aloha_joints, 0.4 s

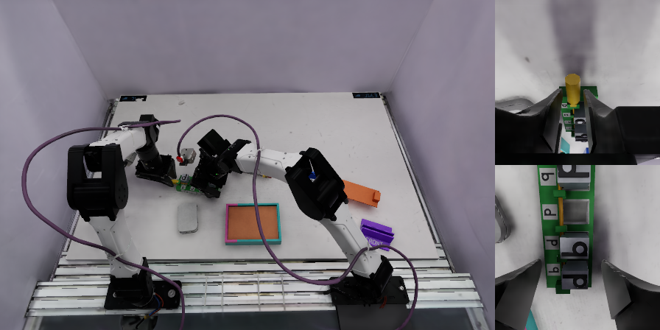R joints 50 135 107 -30 -15 -24, 336 139 24, 13 56 -82, 98 -21 1, 74. L joints 0 112 77 -54 -1 -79, 354 274 33, 2 2 -100, 98 -19 2, 29. Camera -172 7 881, 56 1 -83, -2 -100 -2
[0.007, 1.953, 1.345, -0.942, -0.021, -1.379, 0.35, 0.869, 2.363, 1.874, -0.523, -0.266, -0.416, 0.87]

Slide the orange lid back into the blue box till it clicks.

[0.023, 1.977, 1.365, -0.959, -0.001, -1.346, 0.35, 0.868, 2.357, 1.880, -0.545, -0.278, -0.417, 0.88]
